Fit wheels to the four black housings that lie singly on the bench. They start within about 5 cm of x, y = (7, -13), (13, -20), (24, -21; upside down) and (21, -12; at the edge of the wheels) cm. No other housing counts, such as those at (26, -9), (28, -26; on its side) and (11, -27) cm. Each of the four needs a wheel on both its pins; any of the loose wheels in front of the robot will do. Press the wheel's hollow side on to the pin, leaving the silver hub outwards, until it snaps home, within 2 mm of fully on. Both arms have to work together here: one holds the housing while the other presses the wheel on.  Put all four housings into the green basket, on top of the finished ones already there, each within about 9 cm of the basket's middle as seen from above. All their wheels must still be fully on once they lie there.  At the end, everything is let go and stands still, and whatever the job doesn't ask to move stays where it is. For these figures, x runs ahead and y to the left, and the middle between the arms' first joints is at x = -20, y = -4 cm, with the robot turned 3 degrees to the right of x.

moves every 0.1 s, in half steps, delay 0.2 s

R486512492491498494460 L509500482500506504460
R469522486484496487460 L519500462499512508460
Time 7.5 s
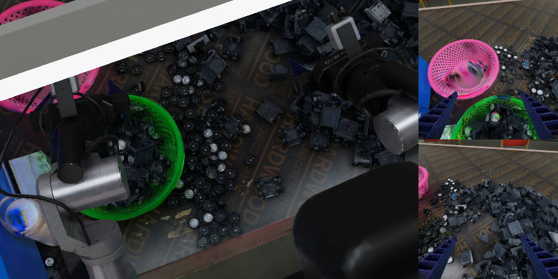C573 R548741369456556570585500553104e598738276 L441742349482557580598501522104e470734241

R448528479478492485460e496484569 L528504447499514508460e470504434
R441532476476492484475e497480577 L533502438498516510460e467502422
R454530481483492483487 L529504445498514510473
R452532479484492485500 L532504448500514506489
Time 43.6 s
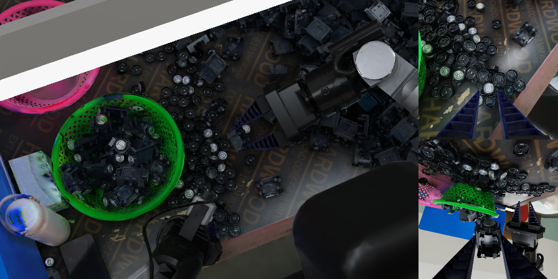C573 R513762329419550469547522414040e617720307 L499788295531576557588500453031e434708215

hold
L502512501
L503524503
L501526503
L500524504
L502516505
L502508505
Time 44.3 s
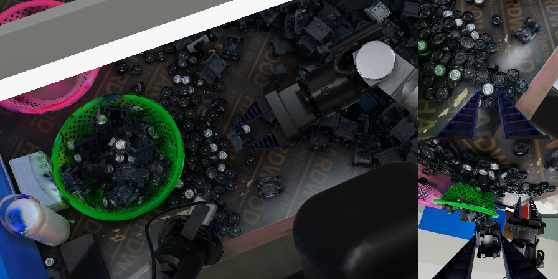C573 R513762329419550469547522414040e617720307 L499793295531577556588499453031e435710216

L501502507
L503500508
L501498507
hold
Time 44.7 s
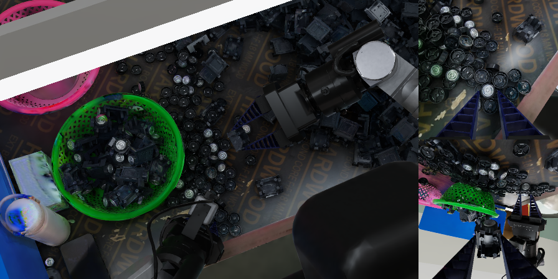C573 R513762329419550469547522414040e617720307 L500794296531577556588499453031e436711217

L499500504501502503477
L499500502501502503477
L499498502502500501486
L497500501500500500486
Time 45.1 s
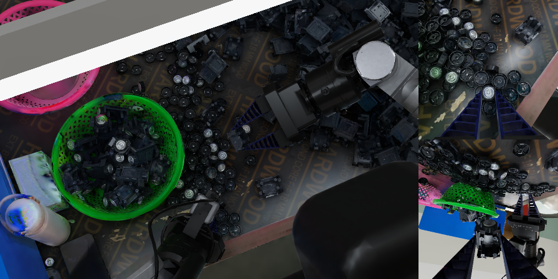C573 R513762329419550469547522414040e617720307 L500794297531577556588500452023e436712217

L499500502500500500486
hold
hold
L499480502506500496490
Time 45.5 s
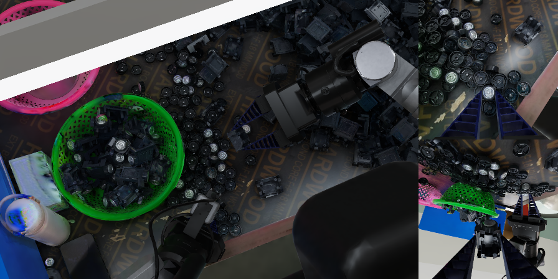C573 R513762329419550469547522414040e617720307 L500794297531577556588500452023e436711217

L499460504510500491490
L501436507516502487490
L504418512519502484490
L507406520519502484490
L508400529519502484490
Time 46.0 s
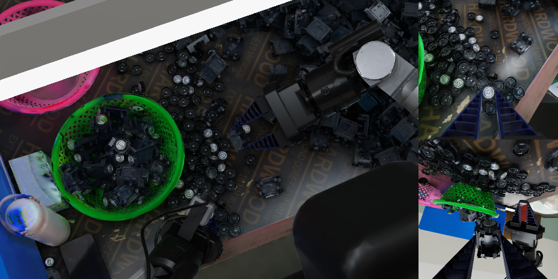C573 R513762329419550469547522414040e617720307 L500785298536569562587498451023e433707213

L512400539520502482490
L513406544519502484490
L515412553521502485490
L520414564521502485490
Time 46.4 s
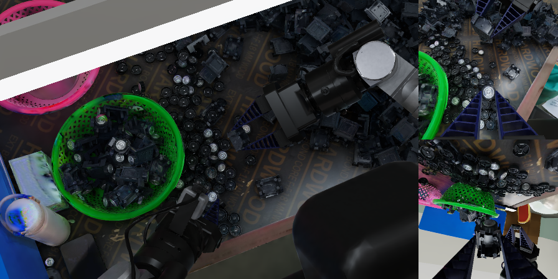C573 R513762329419550469547522414040e617720307 L502765304545555570586494450023e430700211

L520442558517502485490
L516468547513502490490
L511484537509500493490
L510484530509500495490e512522509
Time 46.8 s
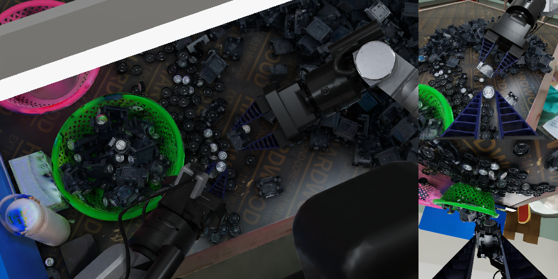C573 R513762329419550469547522414040e617720307 L506752315551541576585492447023e430701214

L506488522506500496490
L507498516506500496490
L506504513506502496490
L504508512504500495490
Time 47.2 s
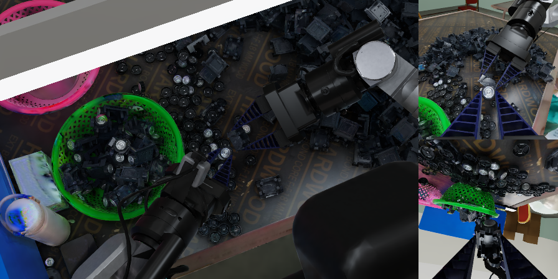C573 R513762329419550469547522414040e617720307 L509749321553535578584492447023e432706216

L504508512503500497490
L507506509504500495490
L507506509504500495490
L502504505
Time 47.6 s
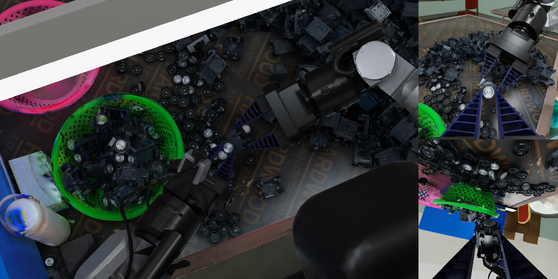C573 R513762329419550469547522414040e617720307 L510751323554531578584491446023e434708217

hold
hold
hold
L501502503
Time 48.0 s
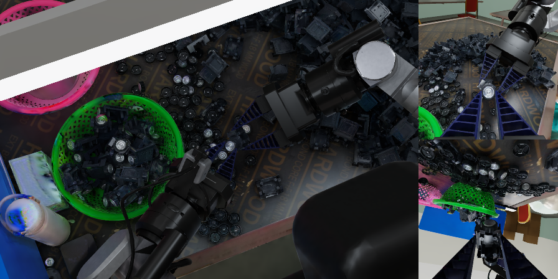C573 R513762329419550469547522414040e617720307 L510751324554529579584490446023e435710217

L502504505
L506508507
L506510507
L504506506
L504506506
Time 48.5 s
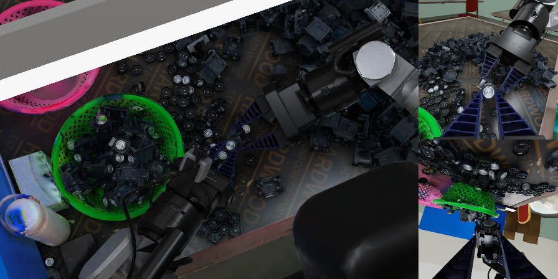C573 R513762329419550469547522414040e617720307 L511753324554529579584490446023e436711218

L506510507
L505508504
L503508503
L503508503
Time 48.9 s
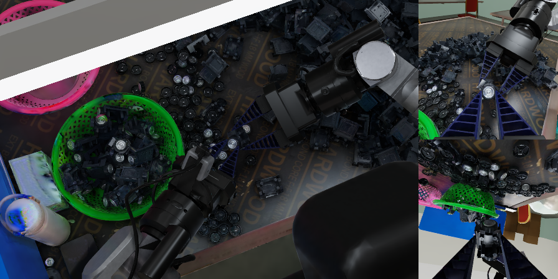C573 R513762329419551469547522414040e617720307 L511754326554529579584490446023e437713219

L503506503
hold
hold
hold
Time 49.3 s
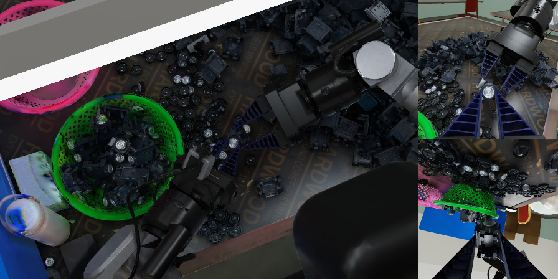C573 R514762329419551469547522414040e617720307 L512755326554529579584490446023e437714219

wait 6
L501500498
L499498497
L499498497499500502514
L499500497499500502508
hold
hold
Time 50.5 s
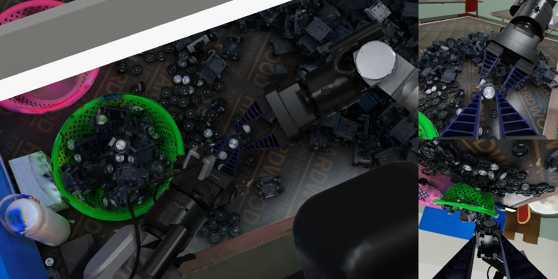C573 R514762329420551469547522415040e617720307 L511755326554529579584491446031e437713219

hold
hold
L494494487500500500510
L487488478500500500510
L475486460500500500507
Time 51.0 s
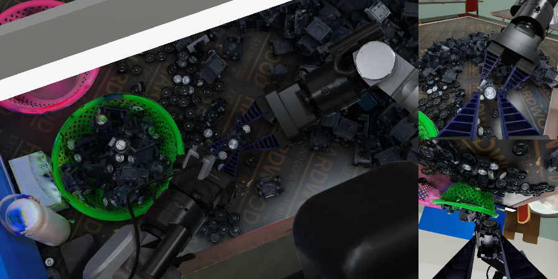C573 R513762329419550469547522415040e617720307 L511755326554529579584491446032e437712218

R506504500 L466480450
R504504500 L464482445499498502500
R504504501527484509490 L469500442501496503490
R504504501553468519490 L476518443503496503490
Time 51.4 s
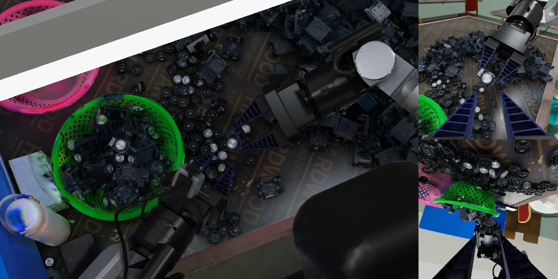C573 R513761329419550469546522414040e616720307 L506753317554530579584491446040e434707210

R503500503556466520490 L476530441499496502494
R503500503556466520490 L481536451499498502500
R501500503558464521490 L487550456500496504500
R501500503556466520490 L490556460500496504500
